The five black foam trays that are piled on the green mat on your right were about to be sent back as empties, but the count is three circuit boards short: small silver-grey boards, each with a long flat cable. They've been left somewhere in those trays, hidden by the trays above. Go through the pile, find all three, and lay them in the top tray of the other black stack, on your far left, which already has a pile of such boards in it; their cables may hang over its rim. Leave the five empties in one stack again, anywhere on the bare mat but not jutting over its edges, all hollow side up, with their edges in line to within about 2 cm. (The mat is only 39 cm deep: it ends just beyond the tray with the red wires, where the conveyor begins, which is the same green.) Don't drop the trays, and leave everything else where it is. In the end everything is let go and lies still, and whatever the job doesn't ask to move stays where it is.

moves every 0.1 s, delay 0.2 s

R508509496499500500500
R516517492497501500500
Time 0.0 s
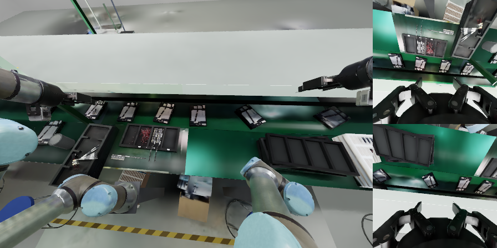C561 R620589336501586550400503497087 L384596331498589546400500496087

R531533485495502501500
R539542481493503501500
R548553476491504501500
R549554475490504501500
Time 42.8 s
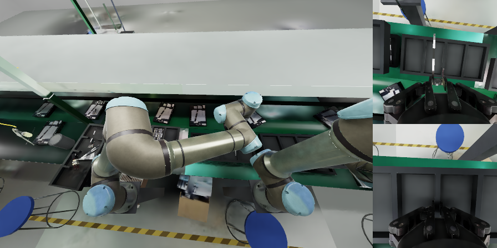C561 R676693304500600500400500505015 L564673331501600500400501497032

R421500507500501500490 L416494501500503500490
R420500507 L414496501500504500490
R420500507 L415496501500504500490
R420500507 L415495501500504500490
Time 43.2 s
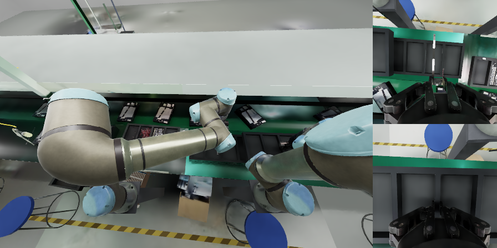C561 R647693307500600500400500505015 L534669331500600500400500500032

R421500507 L415496501500504500490
R421500507500501500490 L415496501500504500490
R421500506 L415497501500504500490
R421501506 L415496500500504500490
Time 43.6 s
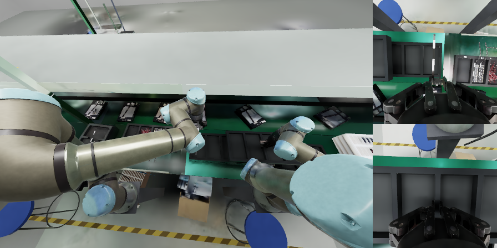C561 R618692310500600500400500506015 L503667331500600500400500506032

R421500507 L415496500500504500490
R421500507 L415496501500504500490
R421500507 L415496501500504500490
R424503507 L414497500499504500490
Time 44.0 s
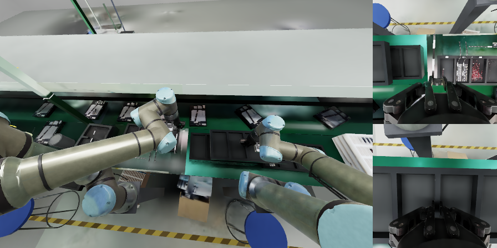C561 R589693312500600500400500506015 L472666331500600500401500511032

R429506507 L414497500499505500490
R449518504 L415497500500505500490
R467528503 L415496500500505500490
R487529500 L415497500500504500490
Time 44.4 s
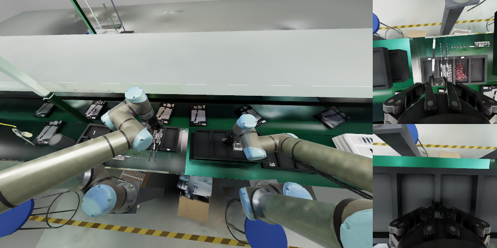C561 R563694314500600500400500506015 L441664331500600500401500516032

R495523499 L414497500499504500490
R500512499 L414498500500504500490
R500506499 L414498500500504501490
L415499500500504501490
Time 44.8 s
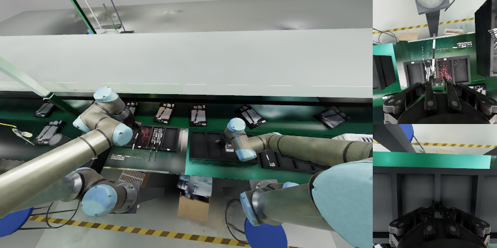C561 R557703315500600500400500506015 L410663331501600500402501522032

L415499500500504500490
L415500501499504500490
L414500501500504500490
L414500502500504500490
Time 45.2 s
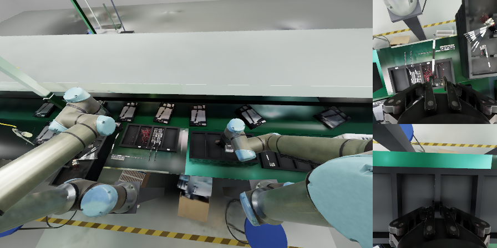C561 R557704315500600500400500506015 L379662331500600500404500527032

L414500501500504500490
L415501502499503500490
L415501501500503500490
L415505503500503500490
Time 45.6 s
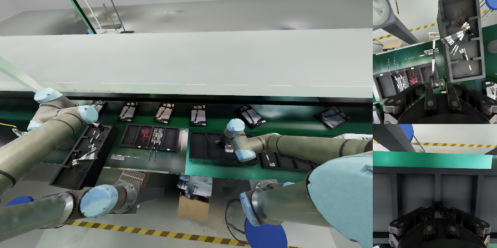C561 R557704315500600500400500506015 L348662332500600500405500532032

L416509505
L444535517
L471558526
L499575533
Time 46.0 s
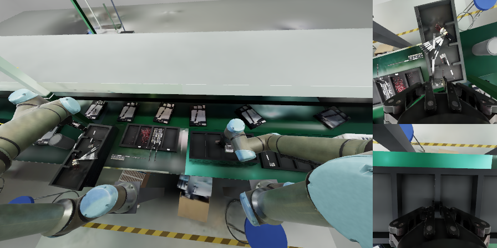C561 R557704315500600500400500506015 L318665333500600500406500535032

L506574532
L510565525
L508556518
L505541509
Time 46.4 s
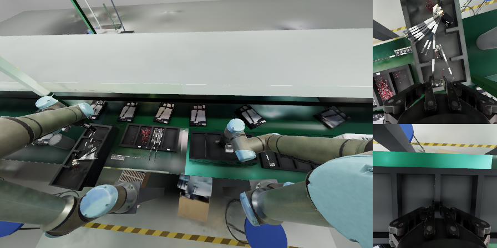C561 R557704315500600500400500506015 L316689344500600500406500535032

L503532506
L501517502
L500508501
hold
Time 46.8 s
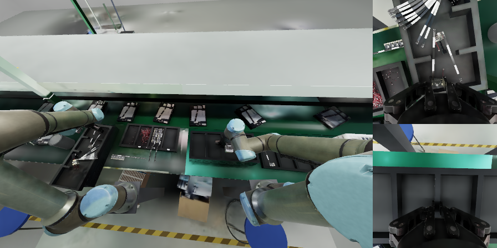C561 R557704315500600500400500506015 L317703348500600500406500535032

hold
R500499500500500500530 L500501499499501500517
R500499500500500500530 L500500499499501500517
R500487500500500500530 L500487500500500500517
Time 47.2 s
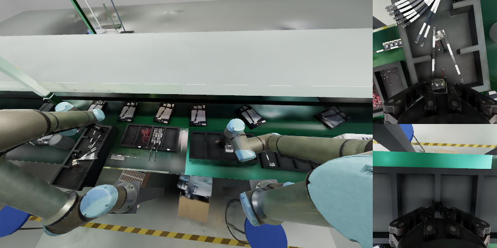C561 R557704315500600500400500506015 L317704348500600500406500535032

R501476501500500500519 L500474501500500500509
R518464502500500500507 L515456500500499500500
R536463501 L529449498
R560474501 L555458495501497500500
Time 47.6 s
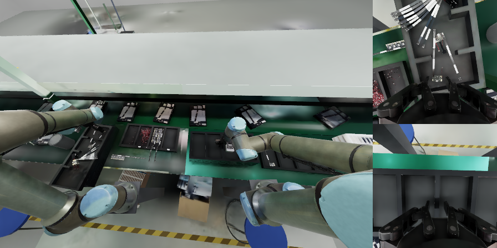C561 R557699315500600500400500506044 L318698348500600499406500535048

R570487500 L569472493500496500500
R578498500 L581485492500494500500
R578498500 L581487493500494500500
R578500500 L581490492500494500500
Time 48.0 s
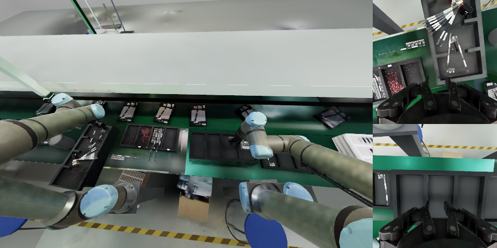C561 R578691315500600500400500506044 L337685346500600500405500531048

R578500500 L581490492500494500500
R577500500 L581490492500493500500
R577500500 L581491491500493500500
R577501499500499500500 L581491491500493500500
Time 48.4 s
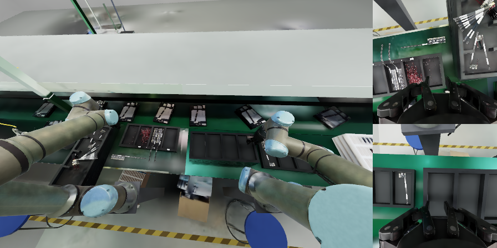C561 R606690315500600500400500506044 L367681344500600500403500523048

R577503498 L580492489500494500500
R577508494 L580493486500494500500
R576511491 L580495484500494500500
R575516487 L576497481500494500500
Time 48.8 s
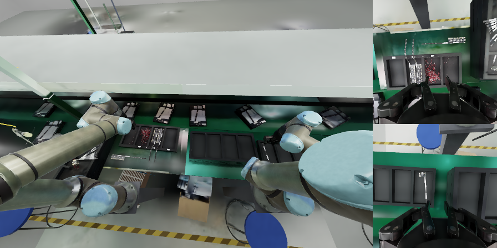C561 R634691315500600500400500505044 L396678341500600500401500515048

R574518485 L572498479500495500500
R574521483 L555499481500497500500
R573521483500499500500 L542499485500498500500
R569520484 L520500492
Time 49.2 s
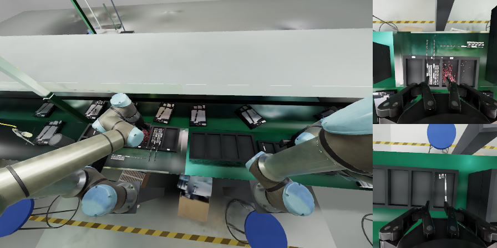C561 R661697310500600500400500505044 L423677335500600500400500508048

R565519485 L509500496
R551515488
R539512490
R519506495
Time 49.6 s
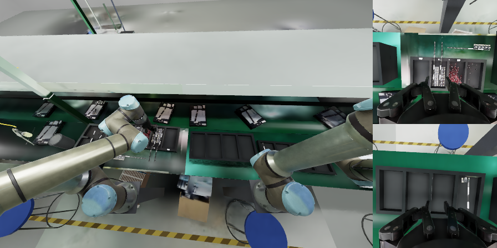C561 R686704305500600500400500504044 L431676332500600500400500507048

R509502498
hold
hold
R498507499500501500540
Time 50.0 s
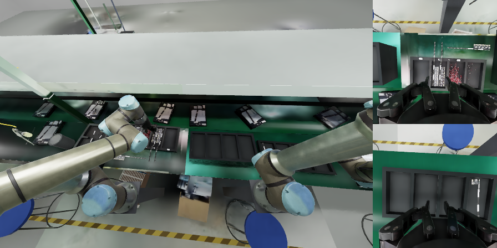C561 R693706303500600500400500504044 L431676332500600500400500507048

R495515497500502500540
R492527495500503501540
R491532494500504501529
R494533496500503501518
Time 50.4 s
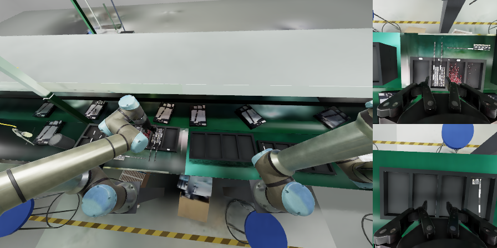C561 R692709302501600500400501506064 L431676332500600500400500507048

R496531498500502500506
R499524499
R499519499
R500509500
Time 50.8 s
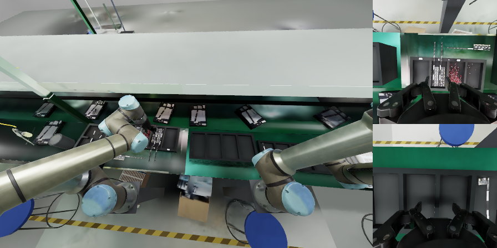C561 R690720301500600500400500509087 L431676332500600500400500507048

R500504500
hold
hold
hold
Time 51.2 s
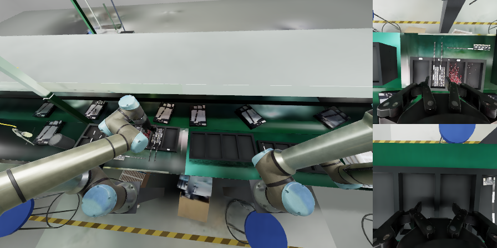C561 R690724301500600500400500509087 L431676332500600500400500507048

R500502499500500500460
R500503500500500500460
R500505500500500500460
R499504500500500500460
R500503500500500500460
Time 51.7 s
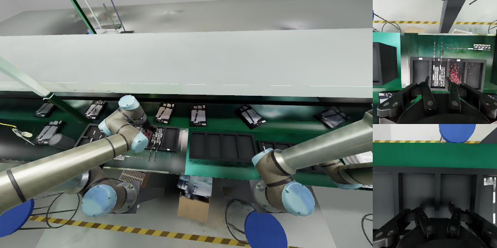C561 R690725301500600500400500509063 L431676332500600500400500507048

R500501500500500500460
R500501500500500500471
R499500500500500500485
R500500500500500500485
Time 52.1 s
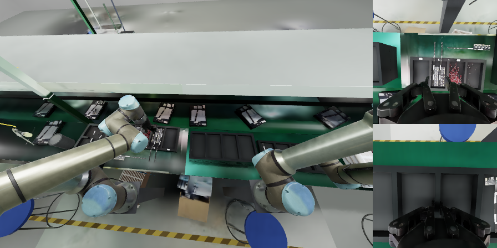C561 R690725301500600500400500509015 L431676332500600500400500507048

R499500500500500500485
R499499500
hold
R500488500
R501478500
R501466500
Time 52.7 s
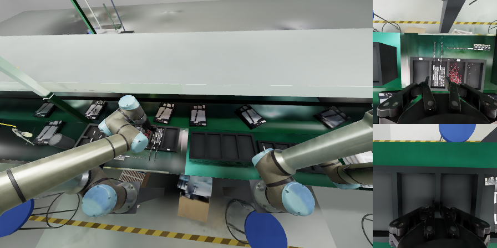C561 R690725301500600500400500509015 L431676332500600500400500507048

R501463501
R502474501
R502488501
hold
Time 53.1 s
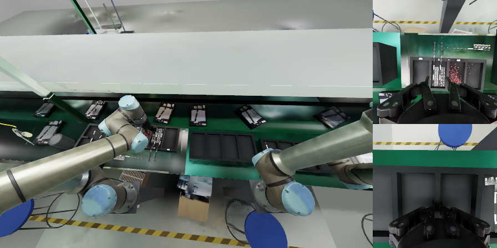C561 R690714301500600500400500509015 L431676332500600500400500507048

hold
R501490500
R501480500
R501462500
R501453500
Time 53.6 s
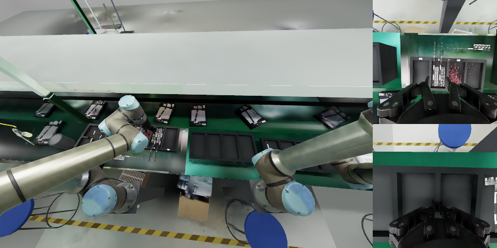C561 R690711301500600500400500509015 L431676332500600500400500507048

R490442501
R479439502
R453456505
R437477507
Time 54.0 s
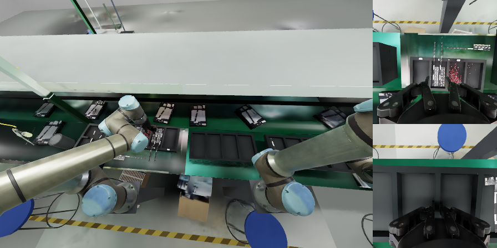C561 R688694301500600500400500509015 L431676332500600500400500507048

R423496508
R424498508
R423500508500499500490
R423499509
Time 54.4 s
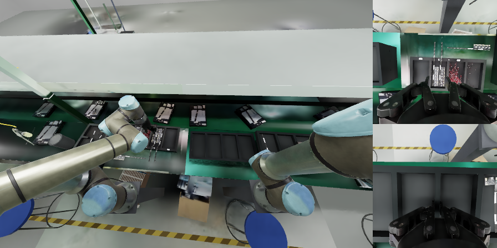C561 R665685304500600500400500509015 L431676332500600500400500507048

R423500508
R423500508501499500490
R423500508
R423499509
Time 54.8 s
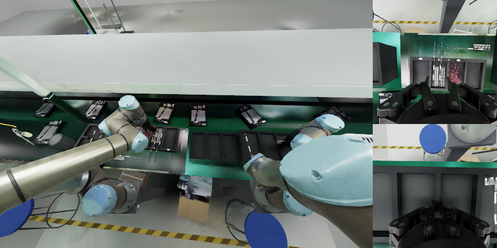C561 R637685307500600500400500508015 L431676332500600500400500507048

R422500508
R422500508
R423500508
R424500509
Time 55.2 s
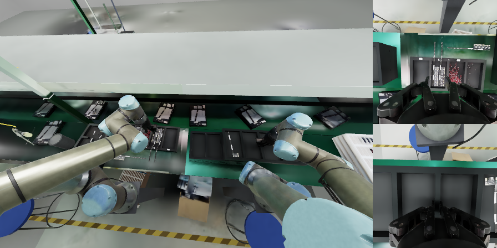C561 R609685310500600501400500507015 L431676332500600500400500507048

R424500508
R423500508
R427503508
R431506508
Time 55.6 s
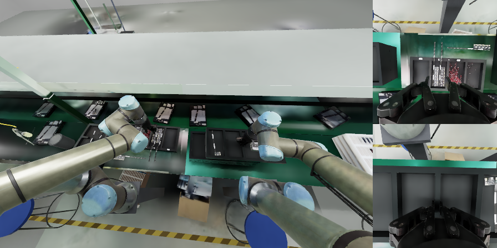C561 R581685312500600501400500507015 L431676332500600500400500507048

R452518506
R468527505
R489529502
R495523500
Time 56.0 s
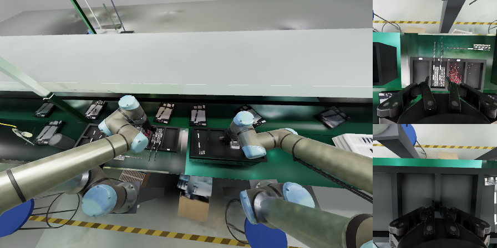C561 R559689315500600501400500507015 L431676332500600500400500507048

R501512499
R500506500
hold
hold
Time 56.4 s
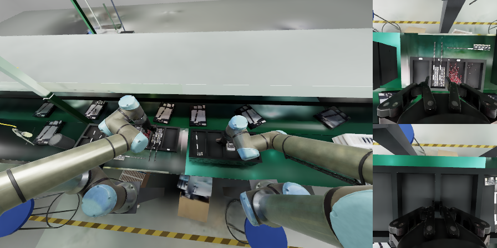C561 R557697315500600501400500507015 L431676332500600500400500507048

hold
hold
R500499500500499500530 L510500496
R500498500500499500530 L521500491
R500487500500499500530 L536500485500499500500
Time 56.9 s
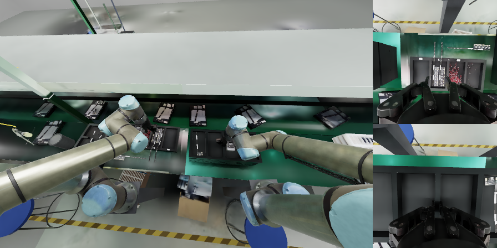C561 R557697315500600501400500507015 L431676332500600500400500507048

R500475500500500500519 L542500482
R513460501500500500507 L547499481500498500500
R526453501 L547499481
R551463503 L548499481500498500500
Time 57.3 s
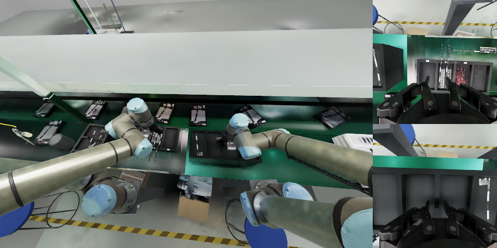C561 R557691315500600500400500507044 L444676326500600500400500506048

R566478504 L547500481500498500500
R578494504 L547500481
R577498504 L547500481500498500500
R578501504 L549500482500498500500
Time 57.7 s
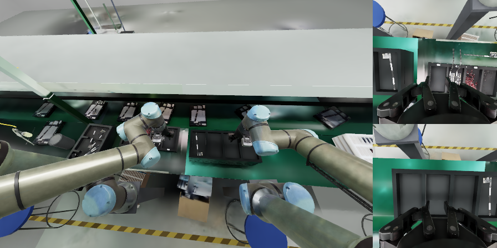C561 R576679316500600501400500506044 L461676319500600500400500503048

R577501504 L549500483500497500500
R578500504 L549502484
R577500504 L549503485500498500500
R574500504 L549505487
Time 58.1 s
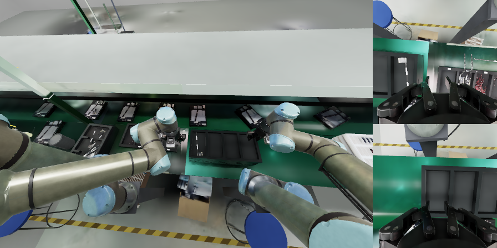C561 R604679318500600501400500506044 L478676313500600500400500500048

R569501504 L550506488500498500500
R554501503 L550508490
R541500503 L550509492500498500500
R521500502 L543508494
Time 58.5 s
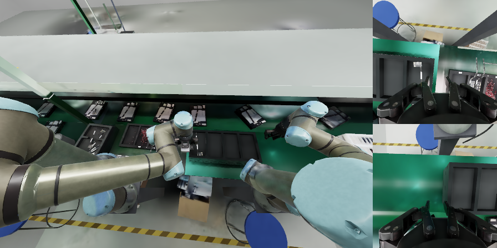C561 R630679320500600500400500507044 L496678308500600500400500498048

R510500501 L537507495
L520504497
L509502499
hold
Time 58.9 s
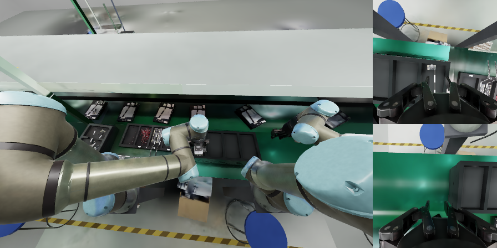C561 R638679320500600500400500506044 L511680306500600500400500497048

hold
L503506494
L506512488
L507524484
L506531485
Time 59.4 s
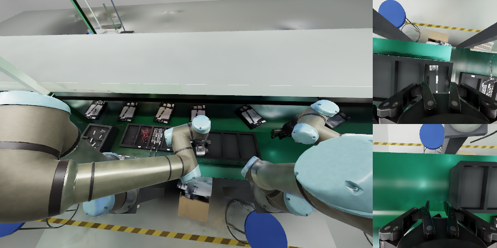C561 R638679320500600501400500507044 L512682305500600500400500497048

L503535491
L502533496
L500526500
L500520500
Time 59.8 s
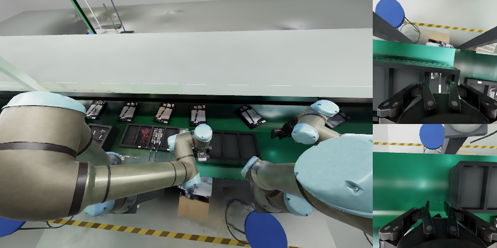C561 R638679320500600501400500507044 L514692300500600500400500497048

L499511500
L499505500
hold
hold
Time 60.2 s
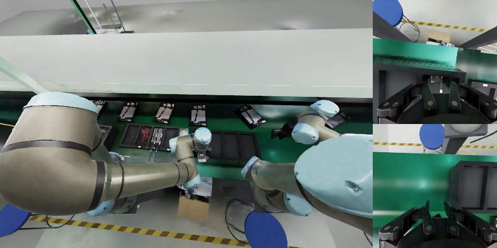C561 R638679320500600500400500507044 L515698300500600500400500497048

hold
L499502500
L500502500
L500503500
L500503500
L500503500
L500504500
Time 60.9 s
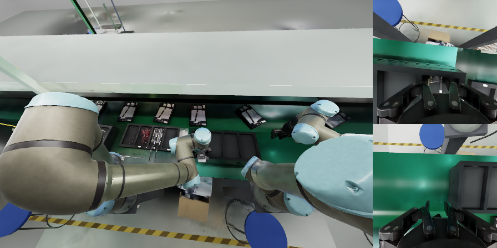C561 R638679320500600500400500507044 L514699300500600500400500497048

L500504500
L500500500
L500500500
L500499500
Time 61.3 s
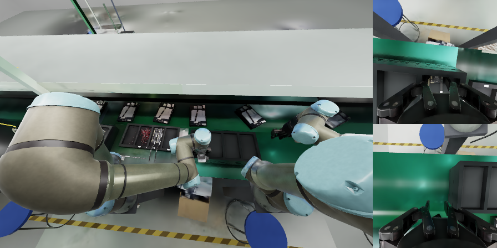C561 R638679320500600500400500507044 L515700300500600500400500497048

L501499500
L500498500
L500497500
L500497500
L500498500500500500460
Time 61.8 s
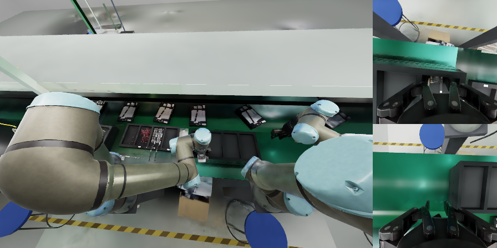C561 R638679320500600500400500507044 L514699300500600500400500497048

L501498500500500499460
L501498500500500499460
L500499500500500500467
L500499500500500500467
